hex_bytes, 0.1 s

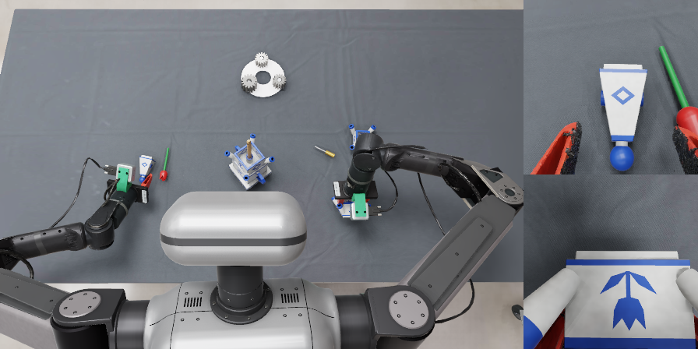R 254 1076 271, 1 96 -28, -100 0 -2, 52. L -330 1096 349, 17 60 78, 98 -1 -20, 54. Camera 1142, 1 95 31, 100 -1 0

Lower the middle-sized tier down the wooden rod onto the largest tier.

7FC7FF7FC800800800E30800800800800800800751
